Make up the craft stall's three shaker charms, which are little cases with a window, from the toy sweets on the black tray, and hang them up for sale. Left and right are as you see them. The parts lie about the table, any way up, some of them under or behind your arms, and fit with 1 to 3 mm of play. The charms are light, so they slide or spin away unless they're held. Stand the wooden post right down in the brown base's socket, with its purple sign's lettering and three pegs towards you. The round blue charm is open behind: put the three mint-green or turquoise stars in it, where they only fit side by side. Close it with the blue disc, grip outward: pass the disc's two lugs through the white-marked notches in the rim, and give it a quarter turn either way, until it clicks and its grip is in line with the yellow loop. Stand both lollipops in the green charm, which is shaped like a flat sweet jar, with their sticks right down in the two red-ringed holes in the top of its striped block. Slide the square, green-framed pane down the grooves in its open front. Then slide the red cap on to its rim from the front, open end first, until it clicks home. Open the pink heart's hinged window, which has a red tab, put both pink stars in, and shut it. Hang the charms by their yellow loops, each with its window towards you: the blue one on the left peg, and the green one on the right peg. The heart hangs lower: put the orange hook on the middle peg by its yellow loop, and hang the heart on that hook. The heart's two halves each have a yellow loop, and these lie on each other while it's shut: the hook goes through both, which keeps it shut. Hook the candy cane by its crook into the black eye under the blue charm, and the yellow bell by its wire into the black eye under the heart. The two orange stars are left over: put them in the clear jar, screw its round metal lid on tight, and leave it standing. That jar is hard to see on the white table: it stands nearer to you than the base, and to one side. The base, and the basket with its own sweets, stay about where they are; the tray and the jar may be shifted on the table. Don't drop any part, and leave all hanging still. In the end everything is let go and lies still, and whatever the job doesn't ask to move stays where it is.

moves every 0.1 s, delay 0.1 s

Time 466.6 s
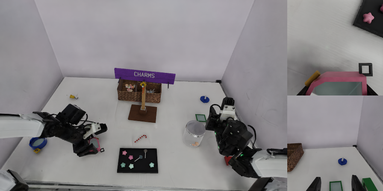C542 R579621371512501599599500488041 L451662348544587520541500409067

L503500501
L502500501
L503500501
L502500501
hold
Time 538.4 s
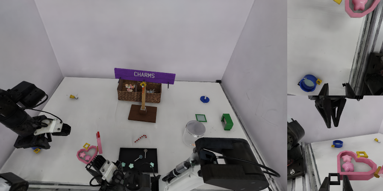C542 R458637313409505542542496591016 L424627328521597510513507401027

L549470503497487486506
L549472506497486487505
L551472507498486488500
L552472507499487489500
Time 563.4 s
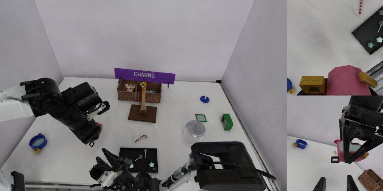C542 R467629320425488565559445558027 L455625340512594532575513435067

R511507493
R509507496
R507507498
R506507498
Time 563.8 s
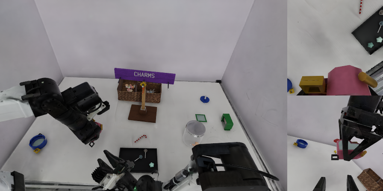C542 R469629319425488565560445558027 L455625340512594532575513435067

R506508498
R506508498
R504507498
R502504498
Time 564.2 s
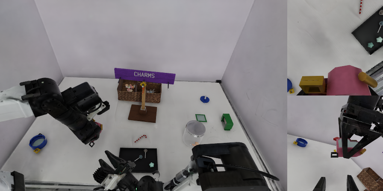C542 R470631319425489565559444558027 L455625340512594532575513435067

R501502499
R501502500
R500502500
hold
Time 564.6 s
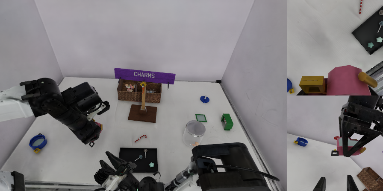C542 R470631318425488565559444558027 L455625340512594532575513435067

hold
R513500508500500498500 L510501509504500502500
R526499515500501497500 L520502518509500503500
R537497521501502496500 L530503527514499505500
R526492518 L529501526512499502500
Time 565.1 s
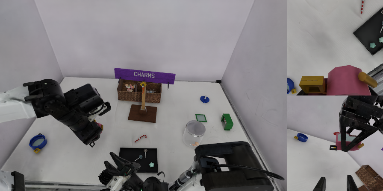C542 R477633320425492566557441557027 L457628341507593535573520435067

R526491519501502500500 L534494532515497500500
R528495517500501498500 L536489537518496498500
R535498518500500496500 L540488540520496499500
R538494521499501497500 L543492542521496499500
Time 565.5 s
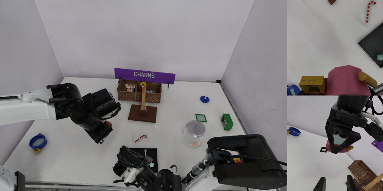C542 R486631325427493568558440555027 L463629348503590544571529436067

R537494522499501497500 L542493543521496500500
R536498520498500495500 L541490543522495499500
R535502519497500494500 L542489544523496500500
R536505519496499494500 L542488543523496500500
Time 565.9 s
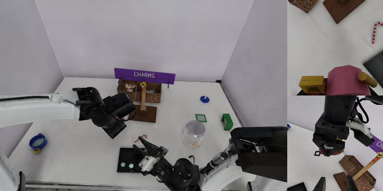C542 R499627332430494571559439553027 L473631357498582558570542443067

R534507518495499494500 L541488542523496500500
R535509518494499493500 L540488542523496501500
R534510518493499493500 L539488542523496501500
R534511517493499493500 L539488542523497501500
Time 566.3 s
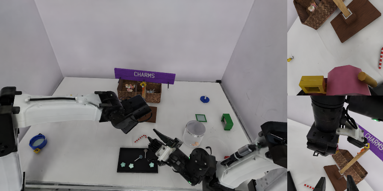C542 R514623340432497573559439552027 L485633369493569572568556453067

R534513517492499493500 L538488542523496501500
R534516516490498493500 L537487543524496502500
R534517516490498493500 L536486543524496502500
R534518516489498493500 L525485532519496500500
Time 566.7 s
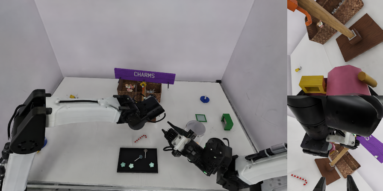C542 R525621346434499576561440552027 L494634378490557581566565462067

R533520515488498493500 L514484522513497499500
R532523514486497493500 L506483514509497497500
R532523514485497493500 L505482512508497496500
R533525513484496494500 L505484511507497496500
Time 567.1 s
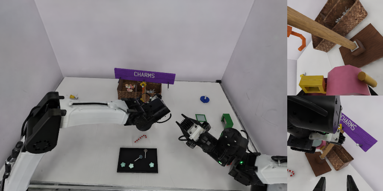C542 R540618354438503578563442552027 L498634382488550586564570468067

R531526512484496495500 L504485510506497496500
R530524512484495496500 L504488509505497496500
R529522511483495498500 L503495505503498498500
R529518512484495500500 L501502502
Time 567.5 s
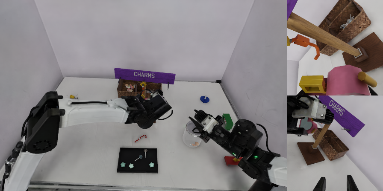C542 R554621360442511580564445554027 L500629384489545589567569473067

R528510512485494503500 L499505501
R527502513487494505500 L499504500
R524498513489494506500
R513499508491493505500
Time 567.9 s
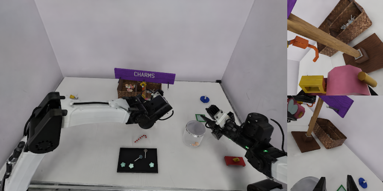C542 R567622365444517581567451556027 L500630384488545589566570473067

R509501506491493505500
R508501505492494505500
R510500507492495505500
R511498508494497505500
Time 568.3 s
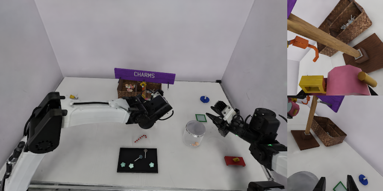C542 R572623368442520579567456560027 L500630384488545589566570473067

R507497507495496504500
R505498506495496504500
R506497506495497504500
R506497506495497503500
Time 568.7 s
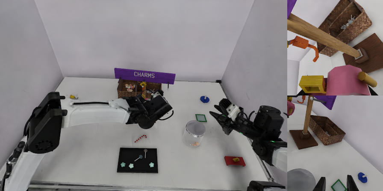C542 R575622369441520578568459561027 L500630384488545589566570474067

R506498506495498503500
R506500505495498503500
R503501504495498503500
R502501503496498503500
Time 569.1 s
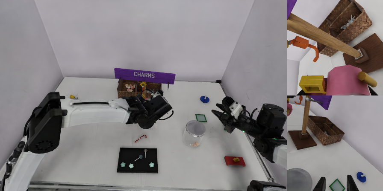C542 R577622370441520578568460561027 L500630384488545589567570474067

R500500503496498502500
R500500503496498502500
R500500504496498502500
R500500504497498502500
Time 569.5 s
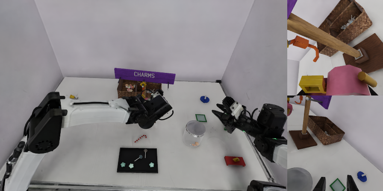C542 R577622370440521578568461562027 L500630384488545589567570474067

R500501503497499502500
hold
hold
hold
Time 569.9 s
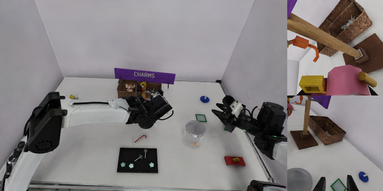C542 R577622371439521577568463564027 L500630384488545589567570474067

hold
hold
hold
L500501503
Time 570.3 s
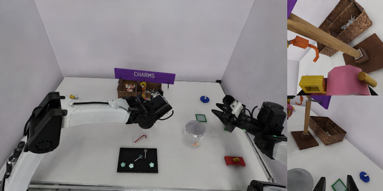C542 R577622371439522576568464564027 L500630384488545589567570474067

L499501506500499500500
L499500508
L500500510
L502500510500499500500
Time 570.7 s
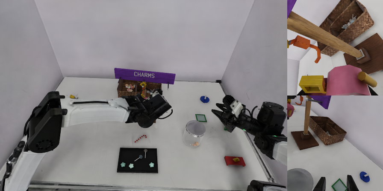C542 R577622371439522576568464564027 L498630386487545588567570475067

L504500510
L506500508
L507499506
L507497504
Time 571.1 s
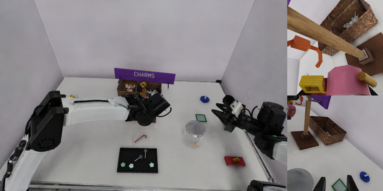C542 R577622371439522576568464564027 L497631388485546588567570475067

L508496503
L508496503
L508496503
L506497503
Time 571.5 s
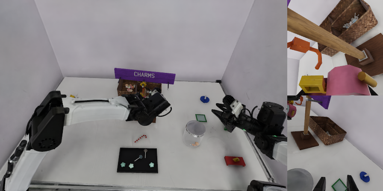C542 R577622371439522576568464564027 L498631388486545588568569475067

L503499501
hold
hold
hold
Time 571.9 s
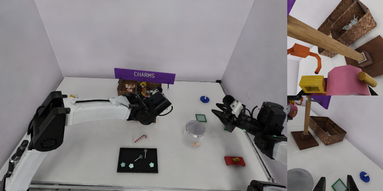C542 R577622371439522576568464564027 L499630388486545588567570475067

hold
L501500501499501498500
L501500502499502498500
L501501503499502498500
L500500505
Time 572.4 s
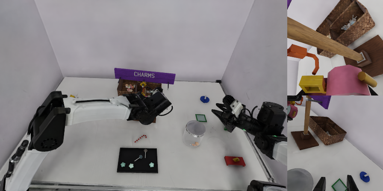C542 R577622371439522576568464564027 L499631389487546588567569473067

L499500505
L499500504
L499500504
L500500504
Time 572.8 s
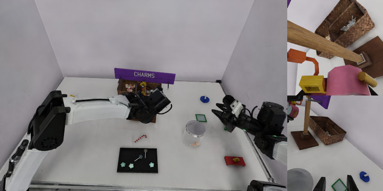C542 R577622371439522577568464564027 L500631390488547588567569472067

L500501505
L500501505
L501501506
L501501506
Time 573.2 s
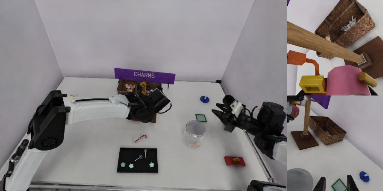C542 R577622371439522577568464564027 L499631391488547588567569472067

L501500505
L502499504
L502497503
L502497502
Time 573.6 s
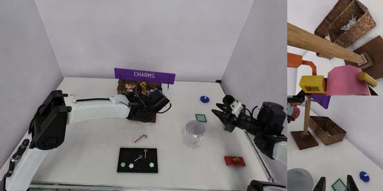C542 R577622371439522577568464564027 L499632391488547587566569472067

L502498502
L502498502
L501499502
hold
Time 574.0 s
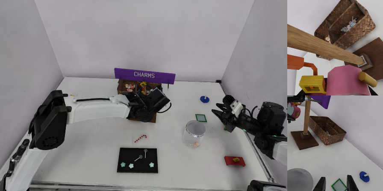C542 R577622371439522577568464564027 L500631392489547588568568472067

hold
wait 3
L500501501500501499500
L500502503501502499500
L500503505501503499500
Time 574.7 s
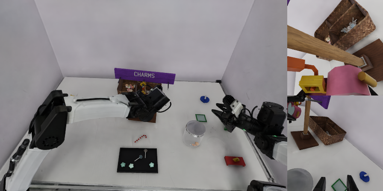C542 R577622371439522577568464564027 L500631392489546588568568473067

L498505505501503500500
L497506503
L497504503
L497502501
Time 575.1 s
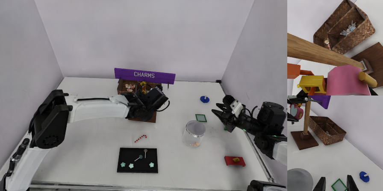C542 R577622371439522577568464564027 L501632395492545589569567472067

L497503499
L496503498
L496504497
L496504497
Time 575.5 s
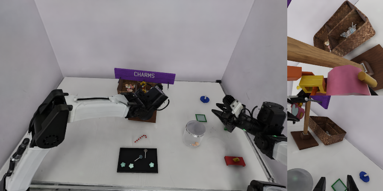C542 R577622371439522577568464564027 L501632395493545589569567472067

L496504497
L496503497
L497501497
L498499498
L497499498
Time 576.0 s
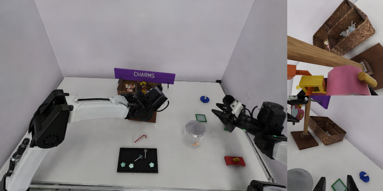C542 R577622371439522577568464564027 L501633395493545589569567472067

L497499498
L497499498
L498499498
L498499498
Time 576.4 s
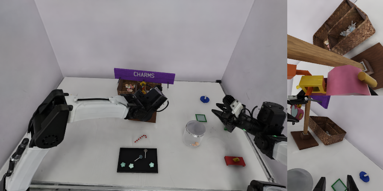C542 R577622371439522577568464564027 L500633395492545589568567472067

hold
hold
hold
hold
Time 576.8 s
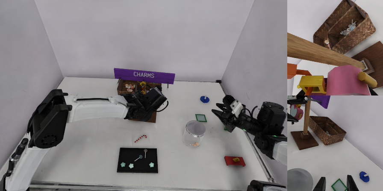C542 R577622371439522577568464564027 L500633395492545589568568472067

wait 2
L501501502501499498500
L500503503502499497500
L500505504503498497500
L499507506503497496500
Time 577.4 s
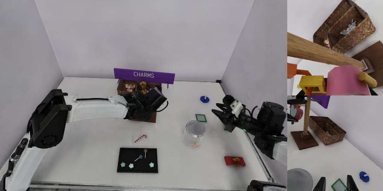C542 R577622371439522577568464564027 L500633395492545589568567472067

L500507506503497497500
L499507505502497498500
L499506505502497498500
L499507504502497499500
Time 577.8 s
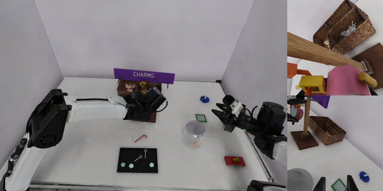C542 R577622371439522577568464564027 L500633395493544589569567472067

L499507504502497499500
L499507504502497499500
L499506504502497499500
L499506504
L499506503
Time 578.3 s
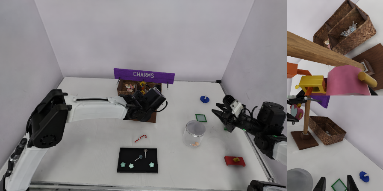C542 R577622371439522577568464564027 L499633395492544590570566474067

L500506502
L500506501
L500506500
L500506499
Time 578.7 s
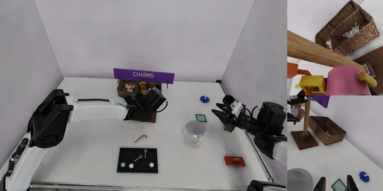C542 R577622371439521577568464564027 L499633396491541591572566477067

L501506499
L501505499498501501500
L501505499498502501500
L501505499498502501500
L501505499498502501500
L501505499498502501500
L500505499498502501500
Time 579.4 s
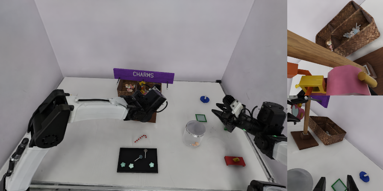C542 R577622371439521577568464564027 L499633396491541591572566478067

L502504498500502501500
L503503497502502501500
L502502497503502502500
L501502497504502503500
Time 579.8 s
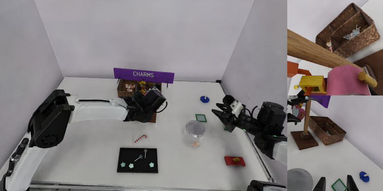C542 R577622371439521577568464564027 L500633397491538592574565480067

L501501497505502503500
L500501497505502503500
L500500497505503503500
L500499497505503503500
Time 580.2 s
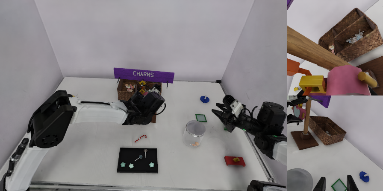C542 R577622371439521577568464564027 L500633398491531595575565485067

L500498496505503503500
L501497496505503503500
L500498496503502504500
L500498496501502504500
